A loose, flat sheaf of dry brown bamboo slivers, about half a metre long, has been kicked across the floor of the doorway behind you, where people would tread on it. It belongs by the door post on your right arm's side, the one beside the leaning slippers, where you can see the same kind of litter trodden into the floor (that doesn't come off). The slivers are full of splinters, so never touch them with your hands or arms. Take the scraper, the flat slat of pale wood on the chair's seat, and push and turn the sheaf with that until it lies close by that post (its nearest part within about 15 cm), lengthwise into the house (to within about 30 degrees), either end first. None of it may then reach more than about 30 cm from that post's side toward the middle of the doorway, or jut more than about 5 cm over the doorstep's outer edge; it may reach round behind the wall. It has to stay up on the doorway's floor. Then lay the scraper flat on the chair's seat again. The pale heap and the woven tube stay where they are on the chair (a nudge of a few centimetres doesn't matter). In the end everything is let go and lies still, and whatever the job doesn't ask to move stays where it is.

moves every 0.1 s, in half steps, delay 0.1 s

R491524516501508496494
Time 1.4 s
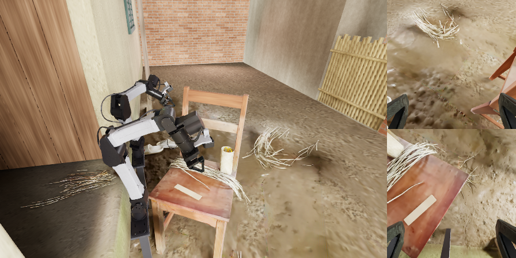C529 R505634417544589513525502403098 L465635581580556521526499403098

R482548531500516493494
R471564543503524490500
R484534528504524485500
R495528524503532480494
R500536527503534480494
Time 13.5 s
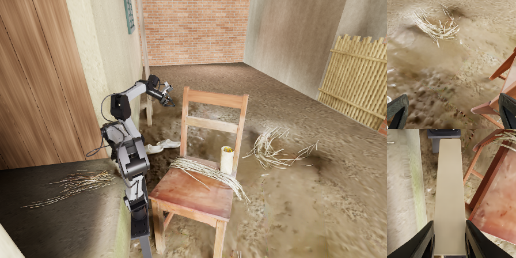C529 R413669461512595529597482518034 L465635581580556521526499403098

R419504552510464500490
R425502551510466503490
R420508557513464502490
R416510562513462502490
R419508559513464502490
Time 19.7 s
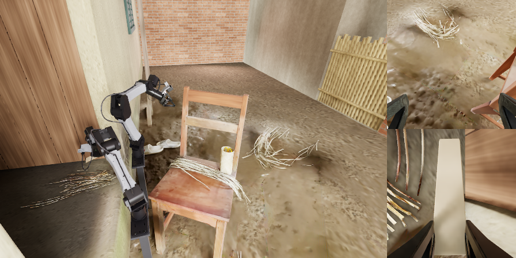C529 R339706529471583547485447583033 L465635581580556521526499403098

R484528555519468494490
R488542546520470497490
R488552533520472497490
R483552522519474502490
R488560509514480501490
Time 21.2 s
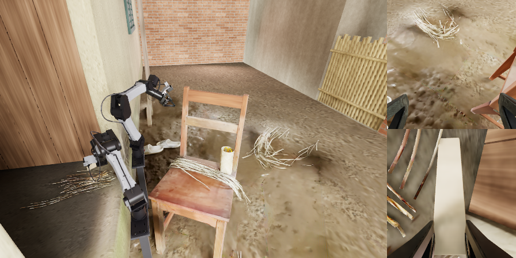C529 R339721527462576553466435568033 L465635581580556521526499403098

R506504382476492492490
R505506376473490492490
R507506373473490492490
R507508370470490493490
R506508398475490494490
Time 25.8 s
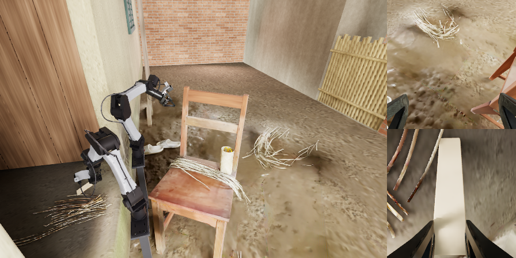C529 R347721480463589526455459579033 L465635581580556521526499403098

R510518393474490491490
R509520387472488491490
R509520384469486492490
R508524379466482492490
R509526374463478493490
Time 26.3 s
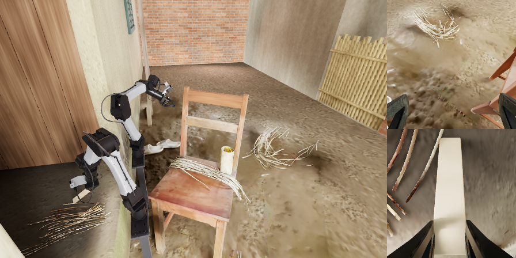C529 R348721466466592518449466579034 L465635581580556521526499403098

R508528372462474494490
R506530368462470494490
R500500500500500500490
R500500500500500500490
R498498523
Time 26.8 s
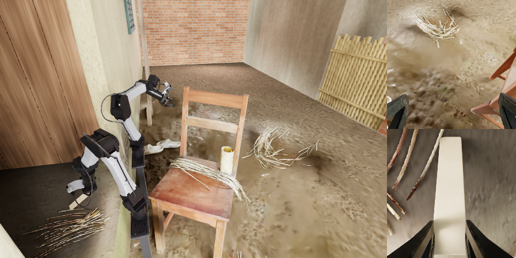C529 R348721458467593513444469577034 L465635581580556521526499403098

R497500520
R497498520
R494500518
R494500518
R494500518
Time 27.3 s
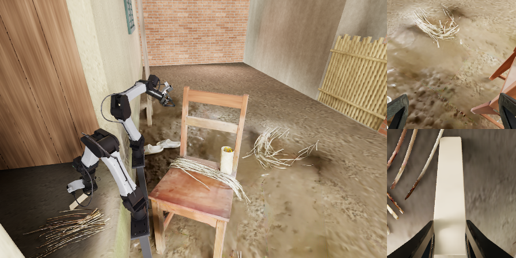C529 R349721458467594513443470577034 L465635581580556521526499403098

R504500531496504505490
R515502541491504506490
R524506545488504509490
R522506544489502512490
R507502535496500512490
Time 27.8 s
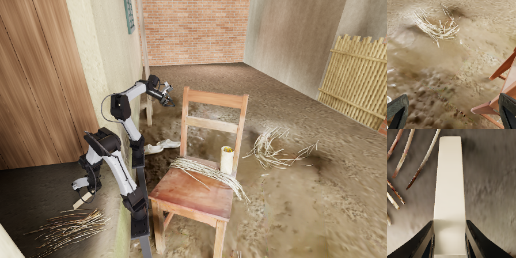C529 R354722461468594506444476579034 L465635581580556521526499403098

R502502527498500513490
R500504523498500513490
R502506521498502513490
R498504523500504513490
R495502524502504511490
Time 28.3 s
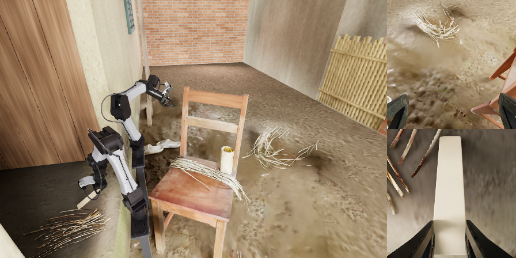C529 R359723463466594499443481580034 L465635581580556521526499403098

R493502522503504512490
R496504525502504511490
R499504524502504511490
R496504525502504511490
R492502524504504511490
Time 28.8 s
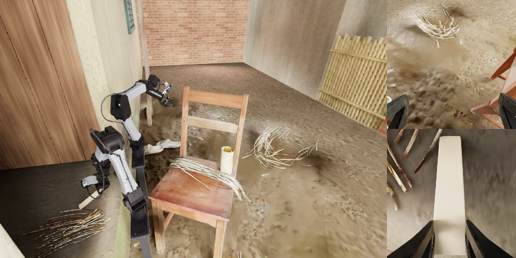C529 R361724464465593495444483581034 L465635581580556521526499403098

R488500523507504510490
R484500521507504510490
R484498521507504510490
R484498521508504509490
R484498521508504509490
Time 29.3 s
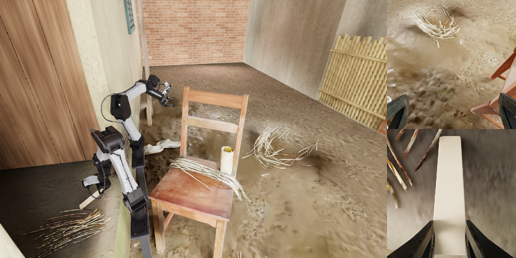C529 R362725464464593495444483581034 L465635581580556521526499403098

R486498519507504508490
R486498519507504508490
R486498519507504508490
R489496514505504504490
R496496509
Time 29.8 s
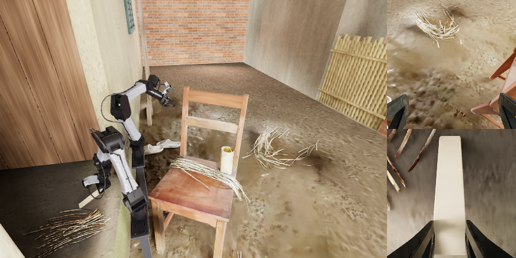C529 R360725466461592497445479580034 L465635581580556521526499403098

R500498503
hold
hold
R500500490500498497490
R497500478498494496490
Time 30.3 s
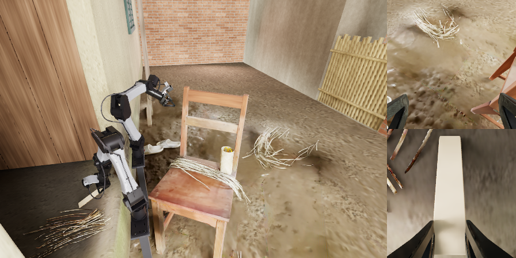C529 R360725466460592498446479581034 L465635581580556521526499403098

R496500465496488495490
R495500454495484494490
R493500442495478494490
R492500437494472495490
R492500427492468494490
R489502407488462493490
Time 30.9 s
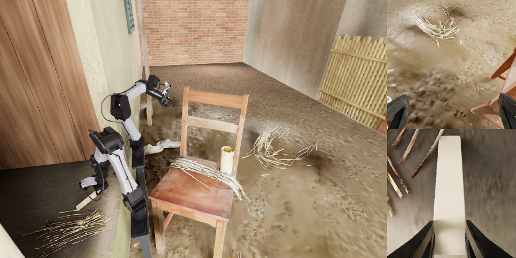C529 R358725462462592495441479578034 L465635581580556521526499403098

R487504383483456492490
R491504381482458491490
R495504386482462494490
R495504389484464495490
R498502396484468495490
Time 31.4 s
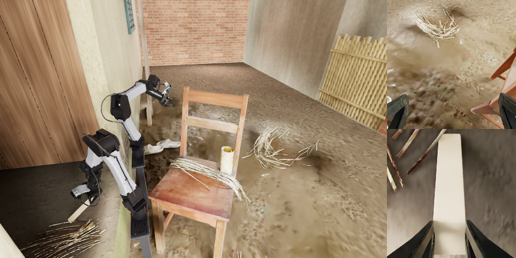C529 R354726446467593485425484565034 L465635581580556521526499403098

R500502403486470495490
R502502414486474495490
R505500439488482496490
R508500449490486497490
R509500452490486497490
